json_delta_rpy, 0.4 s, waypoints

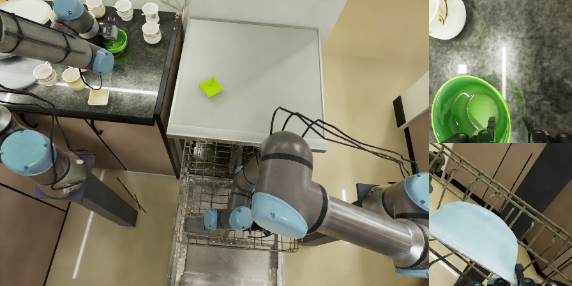R -30 -238 -264, 11 -87 -48, -79 -37 49, 9. L 522 503 51, 34 0 -94, -94 0 -34, 32. Camera -240 19 940, 41 2 -91, 10 -99 2

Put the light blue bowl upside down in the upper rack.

{"right": {"position": {"x": -2.4, "y": 17.4, "z": 0.8}, "rotation": {"roll": 0.8, "pitch": -0.1, "yaw": -0.5}, "grip": 0.34}, "left": {"position": {"x": 5.7, "y": -0.7, "z": -15.3}, "grip": 0.00}}
